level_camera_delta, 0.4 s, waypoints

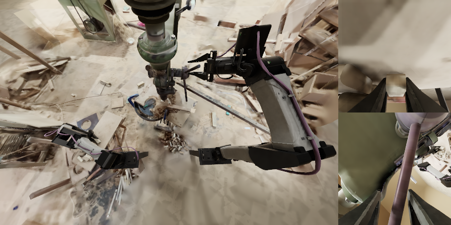R 90 295 307, -93 30 24, 8 76 -64, 36. L -687 927 79, 36 89 -28, 63 -1 78, 22. Camera 713, 0 94 35, 100 0 0

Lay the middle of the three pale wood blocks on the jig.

R500500500500500500499 L562355530500488500478
